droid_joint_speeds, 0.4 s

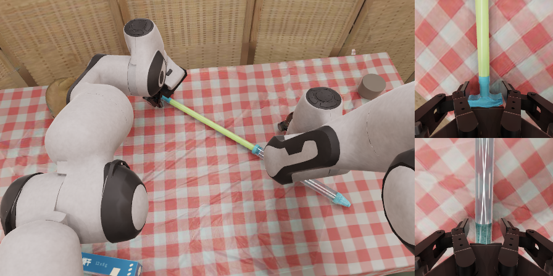R joints -5 22 3 -137 -4 158 88, 492 -265 27, -2 -1 -100, -74 67 1, 52. L joints -7 68 -9 -54 6 129 74, 793 68 24, 11 -8 -99, -73 67 -14, 52. Camera 131 19 891, 49 -7 -87, -13 -99 0

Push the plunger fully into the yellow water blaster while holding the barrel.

[0.00, 0.00, 0.00, 0.00, 0.00, 0.00, 0.00, 0.39, 0.00, 0.00, -0.01, -0.01, 0.00, 0.01, 0.01, 0.39]
